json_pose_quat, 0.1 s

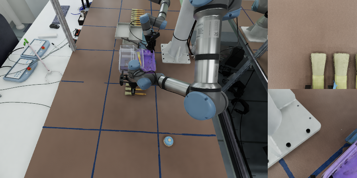R 215 41 58, -33 28 -90, 64 77 0, 22. L 384 490 29, 0 0 -100, -2 -100 0, 32. Camera 380 1118 1009, 0 -56 -83, -100 -3 2
{"right": {"position": [0.215, 0.041, 0.058], "rotation": [0.208, -0.331, -0.917, -0.075], "gripper": 0.022}, "left": {"position": [0.384, 0.490, 0.029], "rotation": [0.001, 1.000, -0.008, 0.001], "gripper": 0.032}}

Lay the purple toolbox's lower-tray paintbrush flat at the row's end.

{"right": {"rotation": [0.208, -0.331, -0.917, -0.076], "gripper": 0.000}, "left": {"position": [0.380, 0.459, 0.105], "rotation": [0.001, 0.994, -0.106, 0.001], "gripper": 0.022}}
